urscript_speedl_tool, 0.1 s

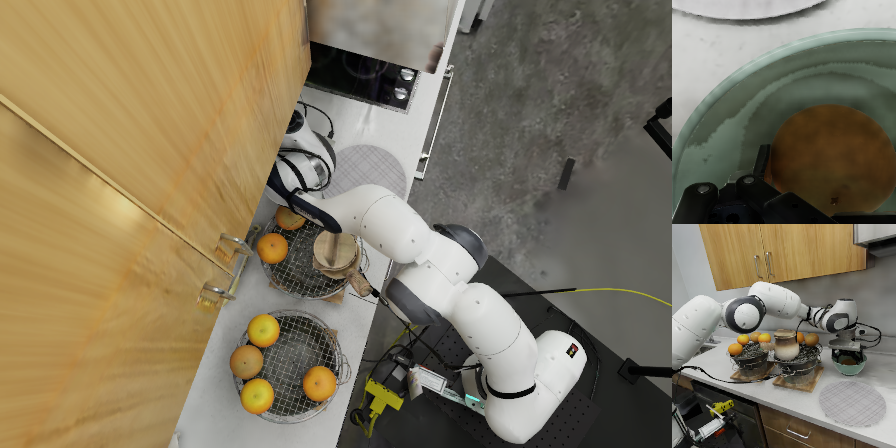R -131 1280 500, -6 100 0, -31 -2 -95, 88. Camera 1510, 0 96 27, 100 0 0

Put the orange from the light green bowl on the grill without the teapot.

speedl(in_tool([0.000, 0.000, 0.000, 0.00, 0.00, 0.00]), a=5)
rq_move(0)
